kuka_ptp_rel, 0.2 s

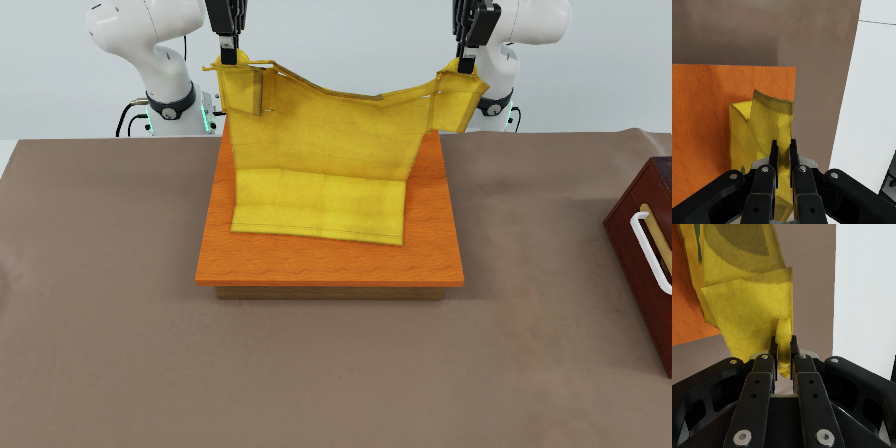R joints 25 -27 10 -114 -16 111 -44, 436 -160 441, 49 -5 -87, 86 -11 49, 12. L joints -17 -25 -15 -111 1 109 -119, 448 170 431, 38 -6 -92, 93 2 38, 12. Camera 1051 -40 870, -59 3 -80, 4 100 1

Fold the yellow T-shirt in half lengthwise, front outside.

R: PTP_REL {A1 0.57, A2 -2.31, A3 0.38, A4 -3.69, A5 0.03, A6 1.09, A7 0.45}
R: GRIP(0.3)
L: PTP_REL {A1 -0.57, A2 -2.65, A3 -0.25, A4 -4.09, A5 -0.49, A6 1.64, A7 0.01}
L: GRIP(0.0)
